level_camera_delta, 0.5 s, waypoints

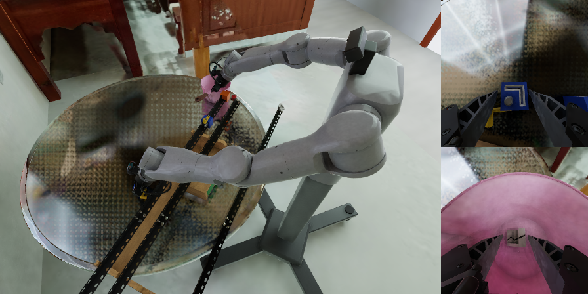R -39 902 1113, -45 87 21, 43 0 90, 46. L -334 914 515, -48 87 11, 20 -1 98, 57. Camera 940, 0 78 62, 100 0 0

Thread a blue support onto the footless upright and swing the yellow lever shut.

R500500500500500500499 L500500501500501500443
